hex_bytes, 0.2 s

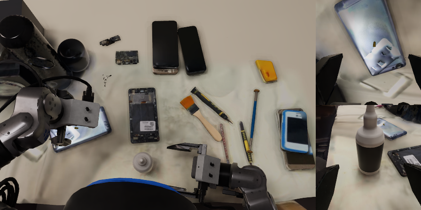R 25 638 35, -95 26 15, 16 0 99, 78. L -199 637 132, 6 100 -1, -6 0 -100, 79. Camera 703, 0 96 27, 100 0 0

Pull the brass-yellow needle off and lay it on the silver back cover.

8067FD7D38008008000B18078017DF800800800060
